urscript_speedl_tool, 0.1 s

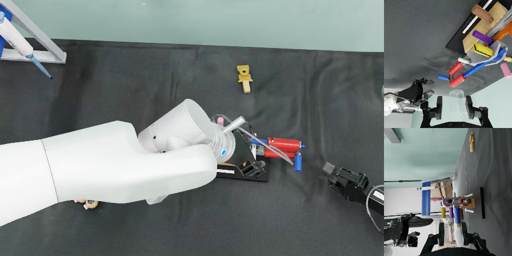R 264 859 332, -83 5 56, 5 100 -1, 27. L 102 759 330, 47 84 26, -42 -5 91, 39. Camera 955, 0 89 45, 100 0 0

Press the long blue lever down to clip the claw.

speedl(in_tool([0.002, -0.014, -0.022, 0.00, 0.00, 0.00]), a=5) # right
rq_move(153) # right
speedl(in_tool([0.012, -0.002, -0.017, 0.00, 0.00, 0.00]), a=5) # left
rq_move(110) # left
